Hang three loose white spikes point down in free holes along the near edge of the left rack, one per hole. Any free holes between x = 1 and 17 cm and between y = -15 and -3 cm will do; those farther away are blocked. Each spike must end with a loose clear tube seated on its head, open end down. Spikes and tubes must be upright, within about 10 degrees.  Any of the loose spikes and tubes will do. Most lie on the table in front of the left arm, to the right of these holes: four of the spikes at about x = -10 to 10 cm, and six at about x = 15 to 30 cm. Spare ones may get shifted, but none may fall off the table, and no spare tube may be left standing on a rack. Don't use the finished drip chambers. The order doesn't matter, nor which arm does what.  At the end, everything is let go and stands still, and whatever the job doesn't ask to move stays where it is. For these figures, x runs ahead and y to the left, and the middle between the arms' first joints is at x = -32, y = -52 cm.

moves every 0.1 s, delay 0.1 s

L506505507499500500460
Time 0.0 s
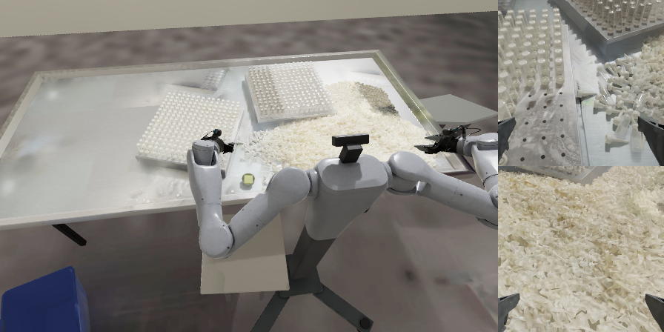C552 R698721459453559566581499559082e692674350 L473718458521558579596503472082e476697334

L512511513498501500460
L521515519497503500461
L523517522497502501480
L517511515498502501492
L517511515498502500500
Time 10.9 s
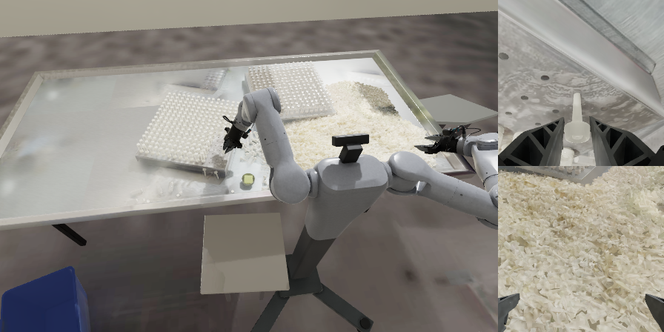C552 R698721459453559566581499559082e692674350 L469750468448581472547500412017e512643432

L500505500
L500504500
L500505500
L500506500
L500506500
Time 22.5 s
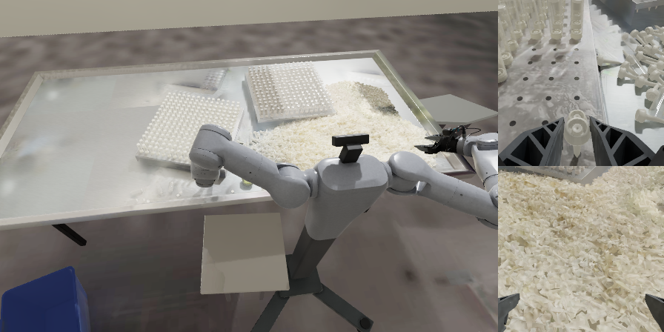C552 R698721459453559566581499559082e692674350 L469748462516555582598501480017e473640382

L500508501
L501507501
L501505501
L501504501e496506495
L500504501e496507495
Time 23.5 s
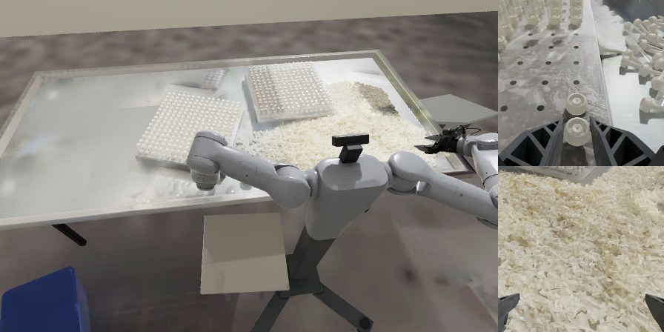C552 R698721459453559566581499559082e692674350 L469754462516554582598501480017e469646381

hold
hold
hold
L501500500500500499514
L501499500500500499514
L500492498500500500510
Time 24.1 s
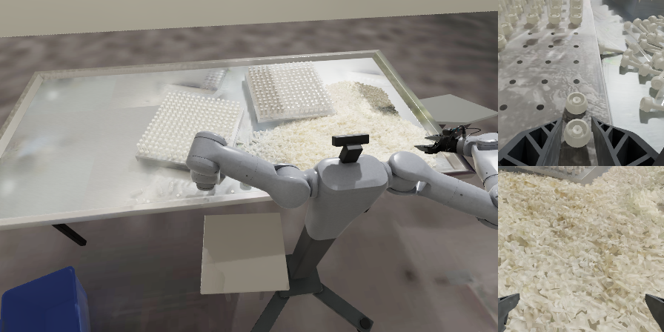C552 R698721459453559566581499559082e692674350 L469754462516554582598501480024e470646381

L499485495
L502486494498503503500
L505490494496506506500
L510493494494510509500
L512494494492512511500
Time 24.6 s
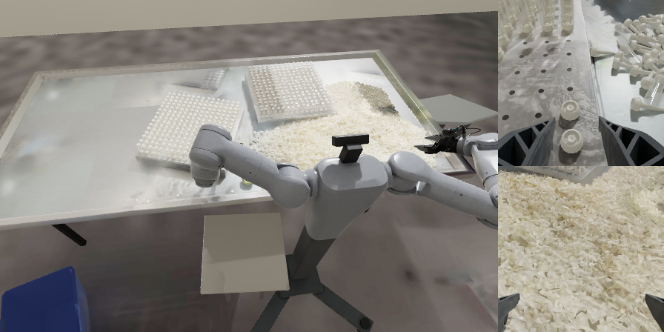C552 R698721459453559566581499559082e692674350 L470749460518558579596506474029e474639382

L517495496492512512500
L521496497492512512500
L523498497491513511500
L522499498492513511500
L522500499492513512500e520485512
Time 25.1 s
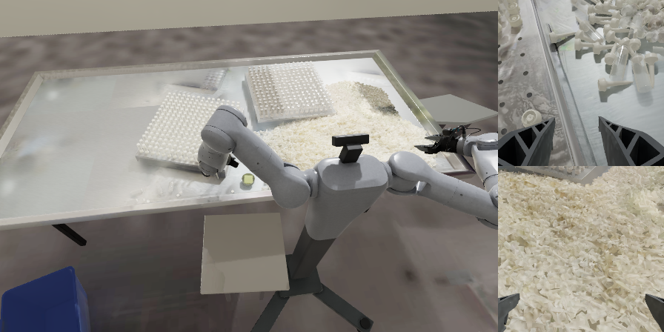C552 R698721459453559566581499559082e692674350 L479748458520573565585520452029e484629390

L523502498491513512500
L524500500492513511500
L523501499492513511500
L523502499492513511500
L523503499492513512500
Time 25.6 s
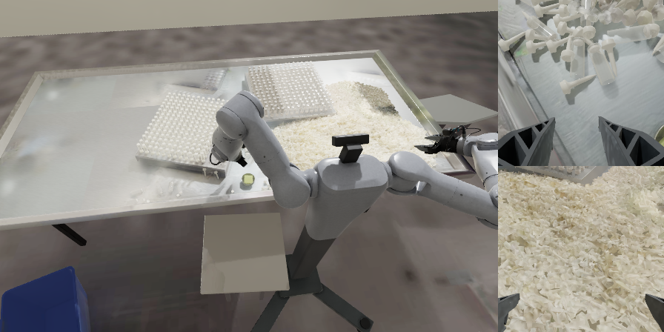C552 R698721459453559566581499559082e692674350 L490748458516585549566527430029e495622397

L522503500492513512500
L523503499492513511500
L523503499492513511500e524495512
L523503498491513512500e525496512
L523503499491513511500
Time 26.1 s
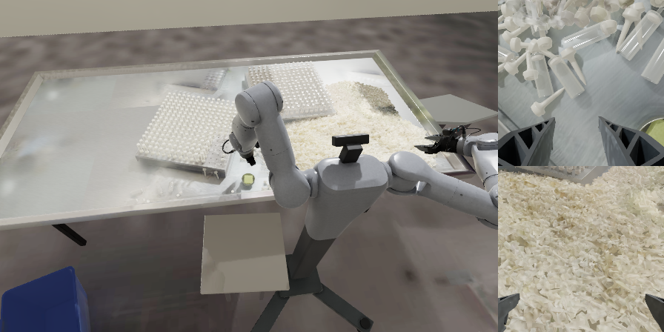C552 R698721459453559566581499559082e692674350 L501750458506594534543528414029e509618404

L523504499492513511500
L522504499492513512500
L522504499491513512500
L521505500491513512500
L521506501492513512500
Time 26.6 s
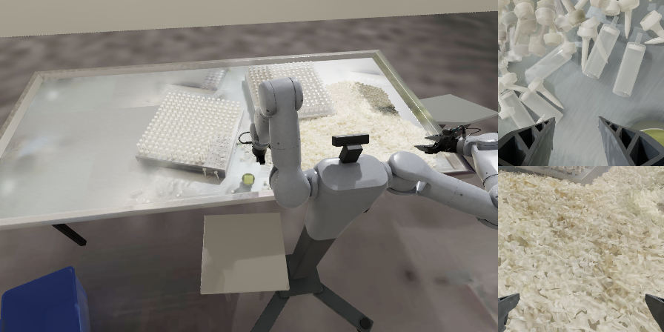C552 R698721459453559566581499559082e692674350 L511752457492598520516521404029e524618411

L520508500492512511500e525508513
L517508500493511509500e520509512
L513507500495508506500
L508507499495507507500
L505508499495507507500
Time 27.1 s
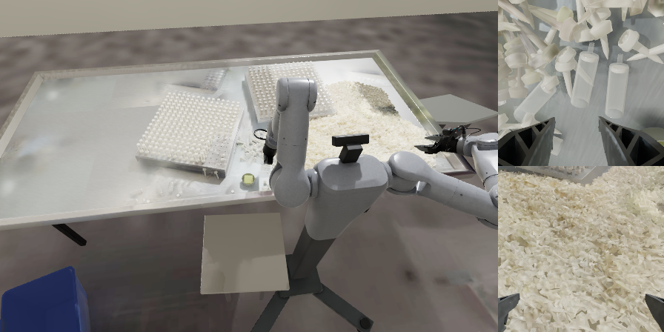C552 R698721459453559566581499559082e692674350 L519755458479597512497512401029e535621417

L505507500496507506500
L503506499496506505500
L502503499498503503500e496504505
L500503499498502503500e492504505
L501505499497502502500
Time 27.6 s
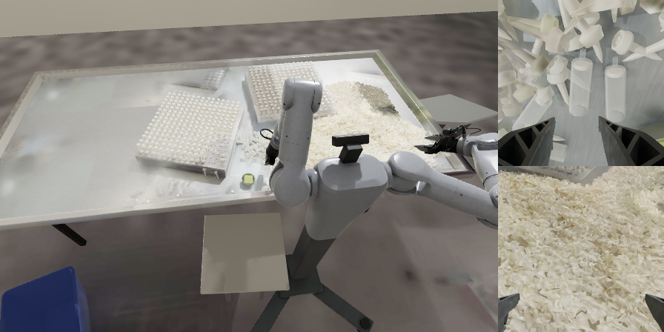C552 R698721459453559566581499559082e692674350 L521757458470595509485505401029e540625420

L501506499497503503500
L500506499497504504500
L500504499498503502500e498504504
Le494501502
hold
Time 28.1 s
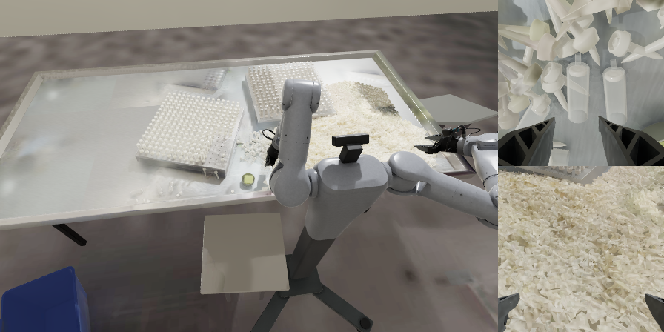C552 R698721459453559566581499559082e692674350 L521760458467594507480500402029e541627423

hold
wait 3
L499507501
L498513502
L497514502
L497508501e491507507
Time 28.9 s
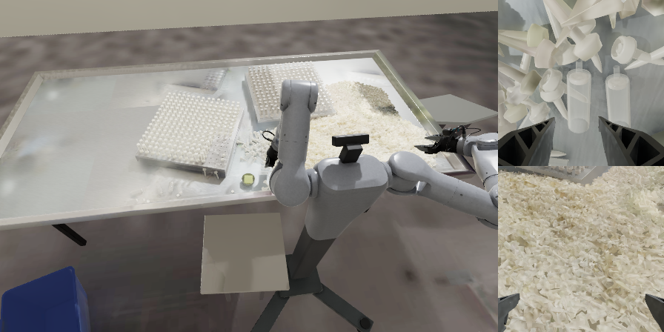C552 R698721459453559566581499559082e692674350 L521763458467594506480500402029e539629425

L498507501e490506506
L500507501
L500507500
L499506501
L499504501
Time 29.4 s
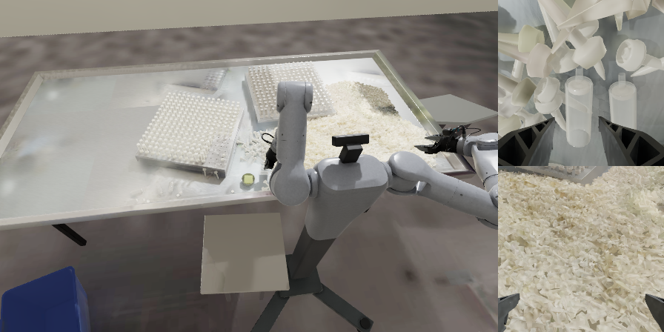C552 R698721459453559566581499559082e692674350 L520767458467594506480500402029e537632428

L498504501
L498505501
L498505501
L498502501
L498500501e494501501
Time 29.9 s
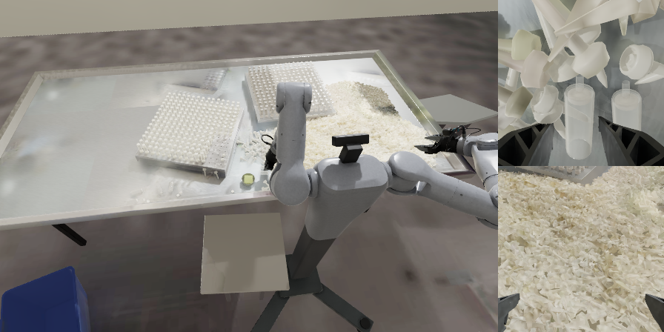C552 R698721459453559566581499559082e692674350 L520769458467594506480499402029e537634429

L498500501e495501501
hold
hold
hold
hold
L500500500500500500480
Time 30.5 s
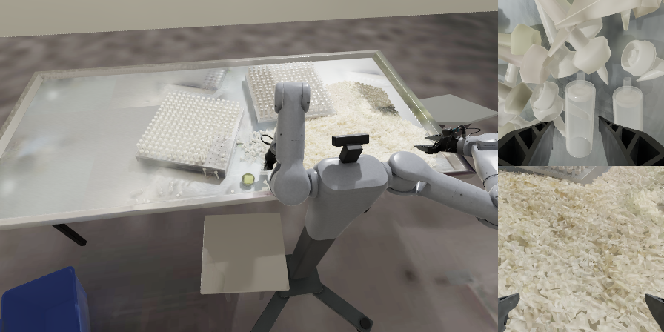C552 R698721459453559566581499559082e692674350 L520769458467594506480500402029e535634430

L500500500500500500480
L500500500500500500488
L500500500500500500491
L500500500500500500491
L500500500500500500491
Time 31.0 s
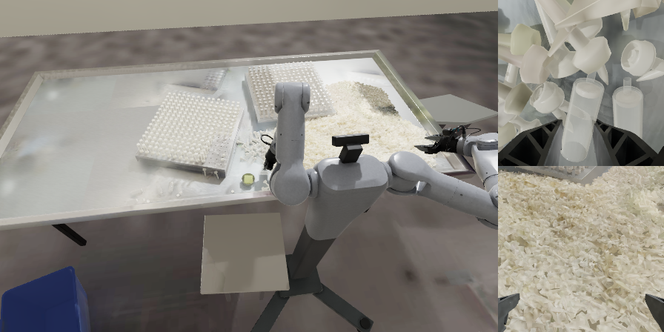C552 R698721459453559566581499559082e692674350 L520769458467594506480500402018e535634430

hold
L498498500
L495496501
L492491501
L490487500
L494491500
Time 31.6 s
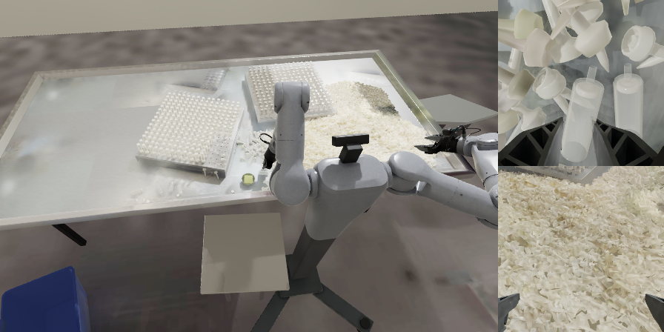C552 R698721459453559566581499559082e692674350 L518767459467594507480500402018e535633429

L497496500
hold
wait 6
L491500499500493500490
L483500498500487500490
L478501499501486501490
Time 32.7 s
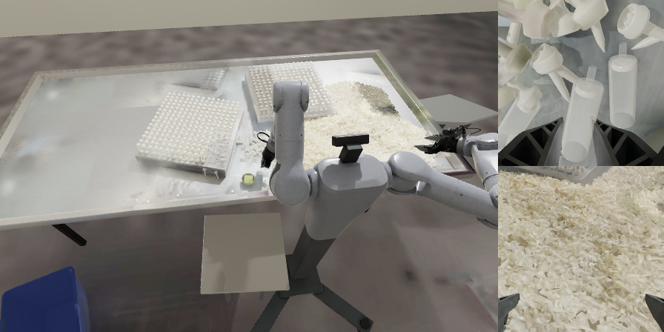C552 R698721459453559566581499559082e692674350 L515765458467594504486499401018e533632427

L480502498501488501490
L483502498500490500490
L487502499500493500490
L490503500500495500490
L493505500500496500490
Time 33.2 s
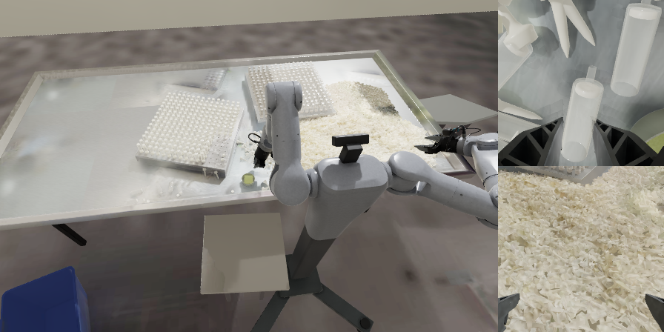C552 R698721459453559566581499559082e692674350 L506766457466594499504500400018e528633428

L494504500500497500490
L494504500
L495503501500498500490e492503501
L498504501e493504502
L501505501
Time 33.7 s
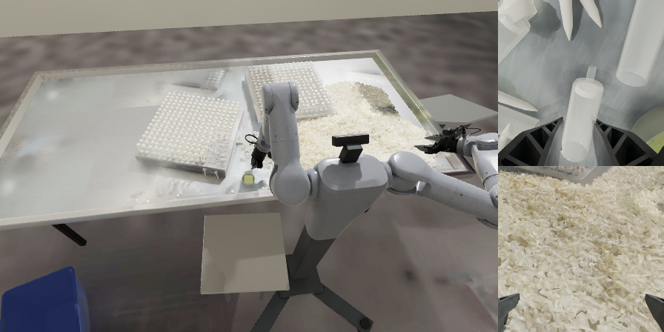C552 R698721459453559566581499559082e692674350 L503767457466594497508499400018e525635429

L502506501
L501503502
L501501501
hold
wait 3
L502500501501508500514
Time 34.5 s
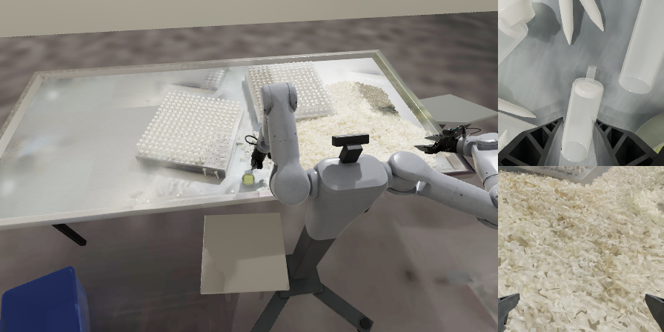C552 R698721459453559566581499559082e692674350 L503769457466594497508499400018e525636430

L504500501501517500508
L503500499499512500500
L500500498499503501500
hold
hold
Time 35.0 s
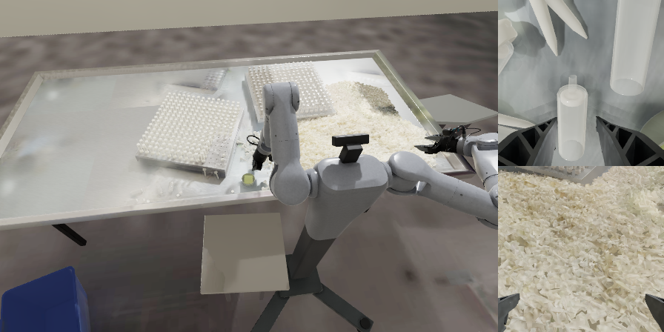C552 R698721459453559566581499559082e692674350 L505769457466594502494500400026e526635430

hold
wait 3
L500500501500500500483
L500500502500500500483
L500500501500500500491
L500500500500500500492
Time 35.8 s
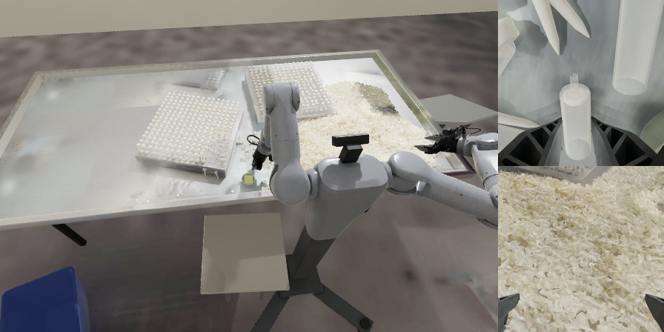C552 R698721459453559566581499559082e692674350 L504769458466594502494500400018e527635430

L500500500500500500492
hold
L501492500
L503484500
L503486501503497496490
L504492502506495493490
L502493500508492490490
